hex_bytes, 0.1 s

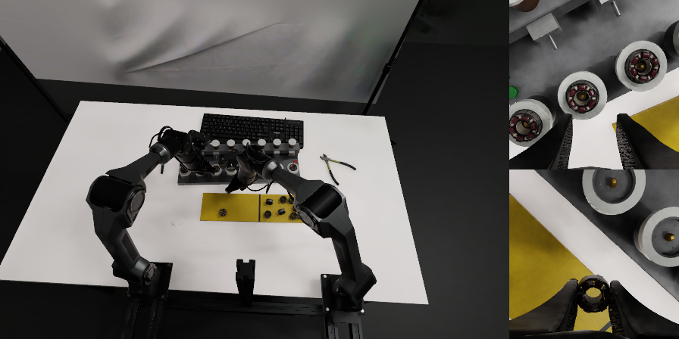R -23 900 466, -13 98 14, 74 0 67, 25. L -183 878 510, 8 98 17, 90 0 -44, 33. Camera 983, 2 86 50, 100 -2 0

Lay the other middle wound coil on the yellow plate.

79E78F83A80B8097C4E12800800800800800800AC4
